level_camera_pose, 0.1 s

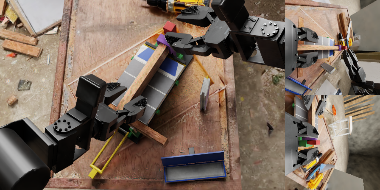R -34 667 404, -76 42 49, 54 0 84, 41. L -150 724 261, 40 67 63, 84 0 -54, 40. Camera 849, -16 93 33, 99 17 0
R492667351424542549554500584041 L462681315540567563584500446040

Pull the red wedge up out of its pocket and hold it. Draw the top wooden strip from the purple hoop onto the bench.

R490669352424542549554500584042
